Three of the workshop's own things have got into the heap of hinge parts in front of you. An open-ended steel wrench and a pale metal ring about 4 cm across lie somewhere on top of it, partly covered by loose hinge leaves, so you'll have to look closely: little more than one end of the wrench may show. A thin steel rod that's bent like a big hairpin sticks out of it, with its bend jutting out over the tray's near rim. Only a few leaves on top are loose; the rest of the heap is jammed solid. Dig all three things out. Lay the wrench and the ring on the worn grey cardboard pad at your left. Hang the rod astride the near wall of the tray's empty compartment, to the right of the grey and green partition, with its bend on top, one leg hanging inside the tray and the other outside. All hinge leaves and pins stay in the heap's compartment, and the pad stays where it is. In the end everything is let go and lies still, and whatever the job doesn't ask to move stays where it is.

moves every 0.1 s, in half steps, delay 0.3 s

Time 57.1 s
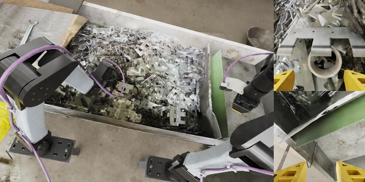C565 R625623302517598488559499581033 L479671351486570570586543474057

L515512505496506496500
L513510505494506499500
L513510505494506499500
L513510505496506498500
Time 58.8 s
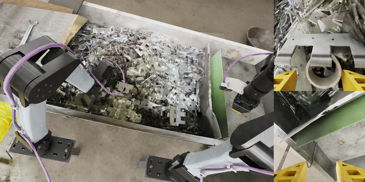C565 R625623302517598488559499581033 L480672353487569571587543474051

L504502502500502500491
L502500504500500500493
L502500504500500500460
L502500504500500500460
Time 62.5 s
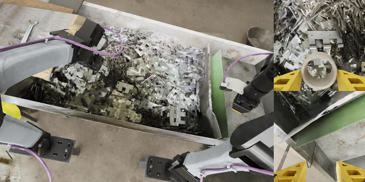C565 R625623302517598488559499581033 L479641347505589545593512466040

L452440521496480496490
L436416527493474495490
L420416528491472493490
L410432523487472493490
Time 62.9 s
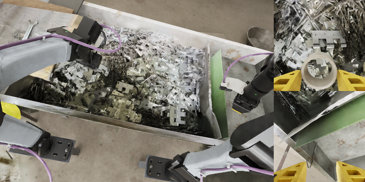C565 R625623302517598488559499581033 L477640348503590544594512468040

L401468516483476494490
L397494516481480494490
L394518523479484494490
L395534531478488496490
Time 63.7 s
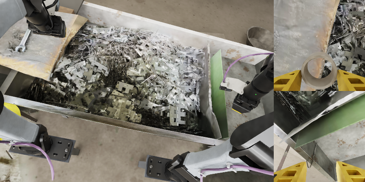C565 R625623302517598488559499581033 L441620362494591541600504504040

L485572512489508495490
L503578512492510497490
L509578511496510496490
L507578509494508499490
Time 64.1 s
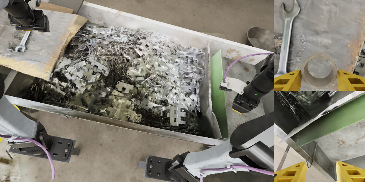C565 R625623302517598488559499581033 L427623365493593537599503512040

L507566511496508498490
L505558512496508498490
L507548509496508498490
L507546507496506498490
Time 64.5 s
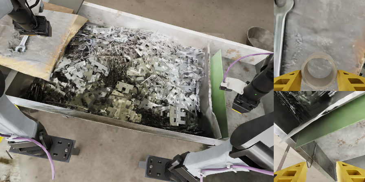C565 R625623302517598488559499581033 L427629365494593536599502510040

L507544505494506499490
L506546501492506499490
L506544501492506499490
L506544501492506499490
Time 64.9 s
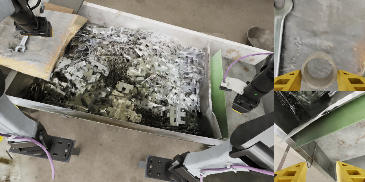C565 R625623302517598488559499581033 L427630366494593537599502510040

L506538501494506499490
L506524499496504498490
L504506502
L504498504
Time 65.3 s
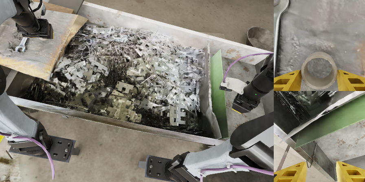C565 R625623302517598488559499581033 L427634366495593535600502509040

hold
hold
hold
hold
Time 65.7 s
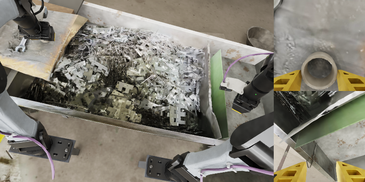C565 R625623302517598488559499581033 L427636367496594534600502508040

L500498500500500500519
L500498500500500500519
L500498500500500500517
hold
L500486498
L500476498
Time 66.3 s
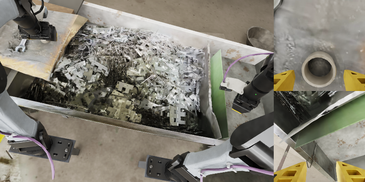C565 R625623302517598488559499581033 L428636367496594535600502508057

L500450496504500500500
L499424494508500501500
L502398480512500501500
L506376461516500502500
L509358447521500504500
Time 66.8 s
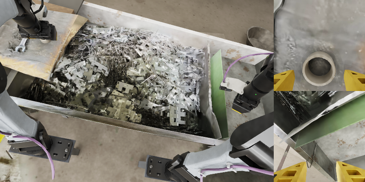C565 R625623302517598488559499581033 L428634367496594535600502508058

L510352441522500504500
L506370443519500504500
L506394445514500503500
L506426455508500501500
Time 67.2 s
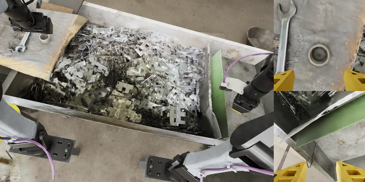C565 R625623302517598488559499581033 L428620363495591542600502508058

L504446463
L503460474
L502466482
L502468484
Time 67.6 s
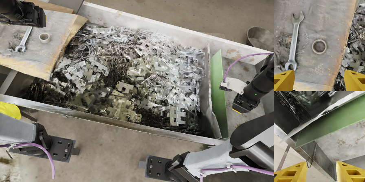C565 R625623302517598488559499581033 L429607358494587549600503508058

L501466486506500501500
L501466488508500501500
L501466488508500501500
L501470490506500501500
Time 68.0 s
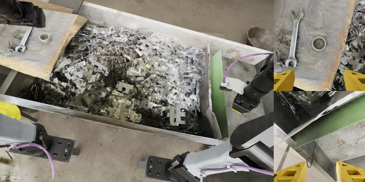C565 R625623302517598488559499581033 L429606357494588547600502508058

L501478494
L500494498
L500506498
L500506500
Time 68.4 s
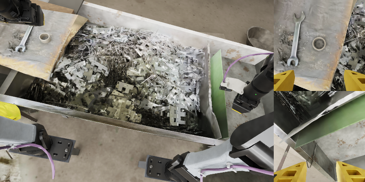C565 R625623302517598488559499581033 L430602355494586550600503508058

L500506500
L498506500
L498506500
L500506500
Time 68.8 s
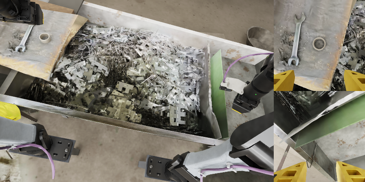C565 R625623302517598488559499581033 L430601355494586550600503508058

L500504500
L498504500
L498506500
L500504500
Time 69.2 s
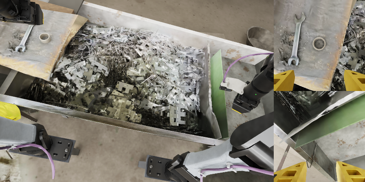C565 R625623302517598488559499581033 L430601355494586550600503508058

L500504502
L500504500
L498504500
L498504500
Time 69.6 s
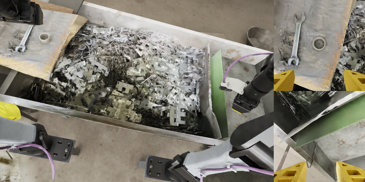C565 R625623302517598488559499581033 L430601355494586550600503508058

L498504500
L500504500
L500504500
L500504500
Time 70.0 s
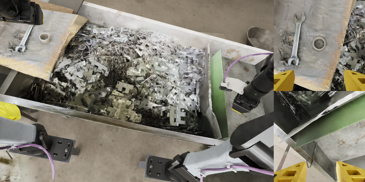C565 R625623302517598488559499581033 L430601355494586550600503508058

L498504500
done
